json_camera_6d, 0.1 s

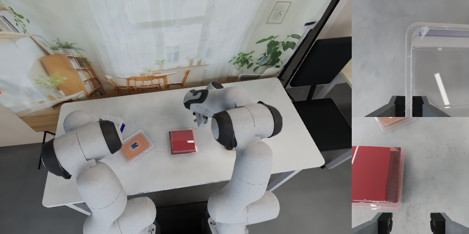R 117 1 1261, -32 55 77, -11 -83 55, 41. L -418 155 1209, 3 48 88, 20 -86 46, 7. Camera 1182, -2 -55 -83
{"right": {"position": [0.117, 0.001, 1.261], "rotation": [-0.941, -0.096, -0.325, -0.106, -0.827, 0.552], "gripper": 0.041}, "left": {"position": [-0.418, 0.155, 1.209], "rotation": [-0.979, -0.164, 0.123, 0.203, -0.862, 0.465], "gripper": 0.007}}

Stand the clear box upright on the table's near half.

{"right": {"position": [0.117, 0.001, 1.261], "rotation": [-0.941, -0.097, -0.325, -0.106, -0.827, 0.552], "gripper": 0.041}, "left": {"position": [-0.419, 0.184, 1.183], "rotation": [-0.999, -0.026, 0.038, 0.040, -0.886, 0.462], "gripper": 0.000}}
